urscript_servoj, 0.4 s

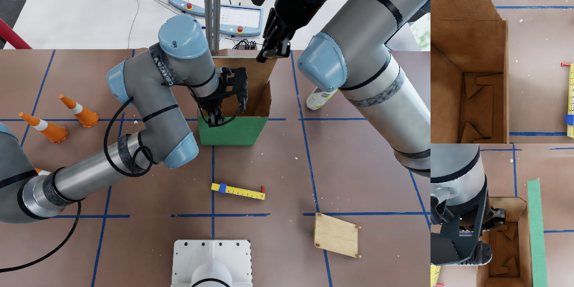R joints 60 -37 106 -116 137 -39, 549 -130 418, 1 26 -97, 100 -2 0, 1. L joints -39 -145 -92 -86 -122 22, 481 -31 241, 0 -24 -97, -100 2 0, 4. Camera 188 -8 796, 35 -1 -94, -2 -100 1
servoj([1.0400, -0.6504, 1.8481, -2.0307, 2.3909, -0.6729]) # right
rq_move(253) # right
servoj([-0.6758, -2.5375, -1.6074, -1.5070, -2.1256, 0.3883]) # left
rq_move(244) # left

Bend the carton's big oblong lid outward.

servoj([1.0250, -0.6742, 1.8032, -1.9502, 2.3805, -0.6568]) # right
rq_move(255) # right
servoj([-0.6753, -2.5356, -1.6119, -1.5048, -2.1261, 0.3872]) # left
rq_move(254) # left
